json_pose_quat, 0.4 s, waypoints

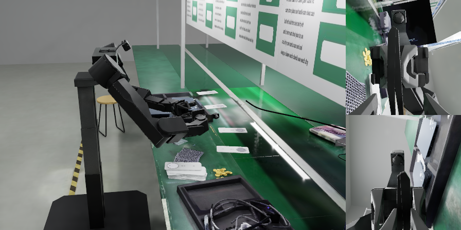R 464 4 156, 1 100 -2, 16 -2 -99, 12. L 433 31 157, 42 -90 7, -18 -1 98, 43. Camera 88 -1758 806, 13 93 -34, 99 -14 0
{"right": {"position": [0.464, 0.004, 0.156], "rotation": [0.698, -0.711, -0.055, -0.061], "gripper": 0.012}, "left": {"position": [0.433, 0.031, 0.157], "rotation": [0.697, 0.677, 0.091, 0.219], "gripper": 0.043}}

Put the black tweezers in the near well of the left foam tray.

{"right": {"rotation": [0.698, -0.711, -0.054, -0.061], "gripper": 0.000}, "left": {"position": [0.429, 0.020, 0.153], "rotation": [0.702, 0.673, 0.095, 0.212], "gripper": 0.044}}
